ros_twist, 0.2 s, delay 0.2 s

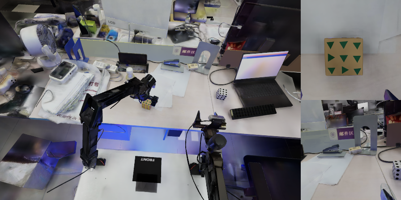R 245 -301 197, 100 0 4, 1 -100 -10, 88. L 361 34 116, 30 -12 -95, -36 -93 0, 88. Camera -182 0 941, 55 0 -83, 5 -100 3

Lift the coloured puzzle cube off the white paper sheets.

right_twist: {linear: {x: 0.000, y: 0.000, z: 0.000}, angular: {x: 0.00, y: 0.00, z: 0.00}}
right_gripper: {position: 0.088}
left_twist: {linear: {x: 0.043, y: -0.017, z: -0.140}, angular: {x: 0.00, y: 0.00, z: 0.00}}
left_gripper: {position: 0.088}
